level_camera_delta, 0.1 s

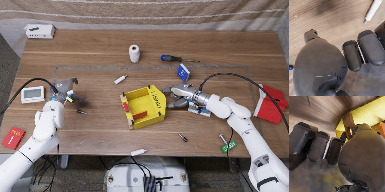R 94 993 438, -67 71 -21, 29 0 -96, 20, tips -34 -151 231, -31 -177 231, -14 -149 134, 6 -152 126, 27 -156 120. L -315 951 465, 15 97 17, -50 -8 86, 79, tips -52 124 235, -55 214 234, -9 137 133, 10 139 129, 36 142 125. Camera 1037, 0 90 43, 100 0 0

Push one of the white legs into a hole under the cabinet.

R500500500500500500480i500501500 L471502503500484497502t500500500i500500500
